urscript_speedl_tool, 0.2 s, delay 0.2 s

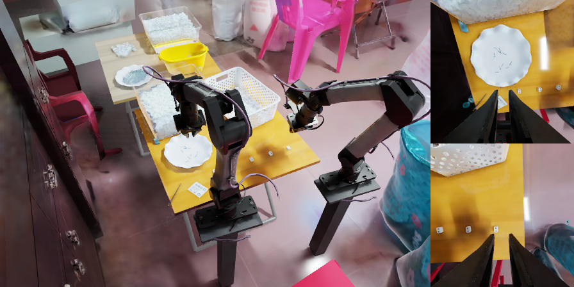R 302 898 935, -13 93 33, 94 1 35, 23. L -95 846 857, -4 99 17, 96 -1 30, 16. Camera 991, 0 72 69, 100 1 0

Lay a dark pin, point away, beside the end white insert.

speedl(in_tool([0.056, 0.085, -0.093, 0.00, 0.09, 0.00]), a=5) # right
rq_move(189) # right
speedl(in_tool([-0.004, 0.001, 0.105, 0.00, -0.19, -0.01]), a=5) # left
rq_move(212) # left
